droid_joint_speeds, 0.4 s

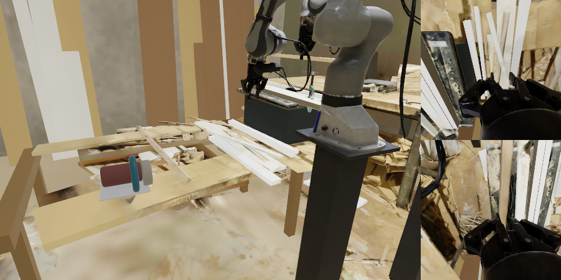R joints 1 40 25 -76 -17 111 29, 684 -64 595, -2 0 -100, 0 100 0, 20. L joints 5 16 0 -144 -11 166 11, 494 352 433, 12 -3 -99, -8 100 -4, 45. Camera -658 980 723, 88 -31 -37, -33 -94 0

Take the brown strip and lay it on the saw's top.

[0.02, 0.26, -0.08, -0.15, -0.11, 0.40, -0.08, 1.00, -0.14, 0.57, 0.03, -0.01, -0.20, 0.49, -0.44, 0.48]
